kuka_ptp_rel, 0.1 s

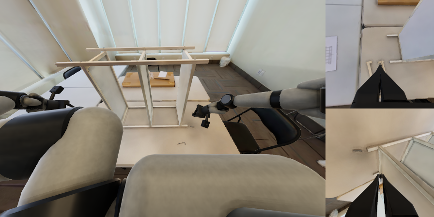R joints -66 49 -90 -82 -61 -23 0, 493 -163 175, 33 45 -83, -3 88 47, 9. L joints -12 94 -14 -77 71 25 -38, 466 627 276, 62 -7 -78, -5 -100 5, 0. Torso joints 699. Base. Camera 65 60 678, 70 1 -71, 0 -100 0

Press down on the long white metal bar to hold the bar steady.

R: PTP_REL {A1 0.53, A2 1.60, A3 3.49, A4 -0.63, A5 6.09, A6 -0.31, A7 -2.13}
R: GRIP(0.0)
L: PTP_REL {A1 -1.87, A2 -1.16, A3 2.78, A4 1.38, A5 -3.15, A6 1.74, A7 -3.09}
